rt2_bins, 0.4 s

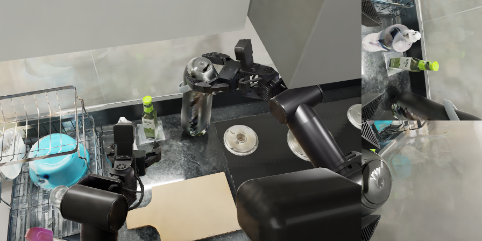R 662 39 332, 58 78 -24, 80 -60 0, 100. L 480 226 223, 80 -11 -59, -13 -99 1, 103. Camera -40 163 1068, 57 -8 -82, -13 -99 0

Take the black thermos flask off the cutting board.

0 128 128 100 129 129 126 106 128 128 128 128 128 128 0
